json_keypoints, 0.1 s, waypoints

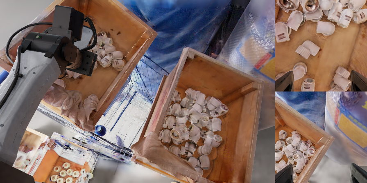R 260 -241 289, 67 13 -73, 20 -98 2, 69. L 408 357 183, 47 12 -87, -22 -94 -25, 69. Camera 62 178 704, 42 -1 -91, -1 -100 1
{"right": {"points": [179.0, -256.0, 376.3, 250.9, -197.3, 288.3, 268.9, -284.0, 289.7]}, "left": {"points": [351.0, 343.4, 287.4, 398.3, 315.4, 171.8, 417.7, 399.4, 193.7]}}

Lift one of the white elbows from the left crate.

{"right": {"points": [175.7, -239.1, 382.3, 248.7, -181.7, 294.5, 265.4, -268.1, 296.0]}, "left": {"points": [376.2, 334.4, 249.0, 425.8, 311.1, 133.5, 447.3, 392.2, 159.9]}}
